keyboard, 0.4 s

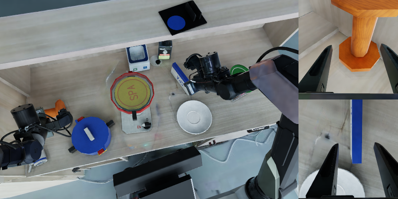R 165 694 344, -28 83 48, 85 -1 52, 45. L -396 693 197, -34 73 59, 17 67 -73, 64. Camera 792, 0 93 36, 100 0 0

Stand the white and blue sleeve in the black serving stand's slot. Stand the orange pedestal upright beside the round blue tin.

R> x1 L> f6 w2 k1 j1 x1
